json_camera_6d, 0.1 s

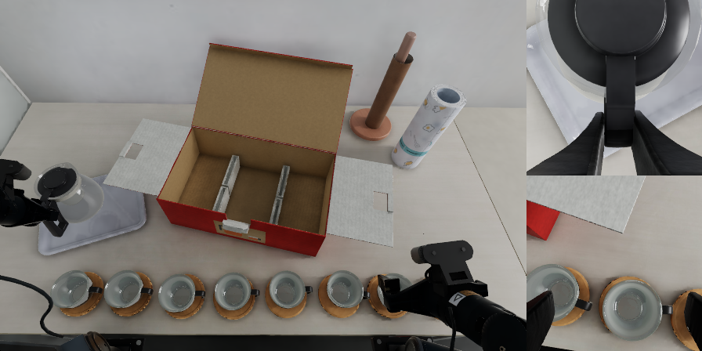R 270 189 544, -8 -1 100, 99 -10 8, 99. L -483 80 651, 5 18 98, 99 13 -7, 20. Camera 718, 1 -54 -84
{"right": {"position": [0.270, 0.189, 0.544], "rotation": [-0.094, -0.995, -0.019, 0.992, -0.096, 0.080], "gripper": 0.099}, "left": {"position": [-0.483, 0.080, 0.651], "rotation": [0.141, -0.975, 0.173, 0.989, 0.131, -0.071], "gripper": 0.020}}

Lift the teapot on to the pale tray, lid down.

{"right": {"position": [0.270, 0.189, 0.544], "rotation": [-0.094, -0.995, -0.019, 0.992, -0.095, 0.080], "gripper": 0.100}, "left": {"position": [-0.480, 0.088, 0.661], "rotation": [0.128, -0.976, 0.179, 0.990, 0.114, -0.087], "gripper": 0.000}}
